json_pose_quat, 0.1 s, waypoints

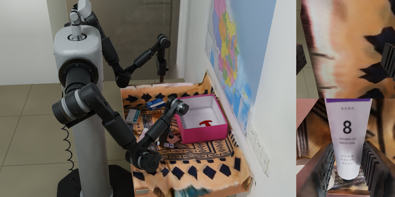R 395 -124 21, -13 4 -99, -30 -95 0, 27. L 477 436 101, -1 0 -100, 2 -100 0, 80. Camera 125 -1554 1310, 11 82 -56, 99 -13 0
{"right": {"position": [0.395, -0.124, 0.021], "rotation": [0.011, -0.986, 0.150, 0.070], "gripper": 0.027}, "left": {"position": [0.477, 0.436, 0.101], "rotation": [0.001, 1.000, 0.010, -0.007], "gripper": 0.080}}

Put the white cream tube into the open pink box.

{"right": {"position": [0.395, -0.124, 0.062], "rotation": [0.006, -0.986, 0.151, 0.066], "gripper": 0.020}}
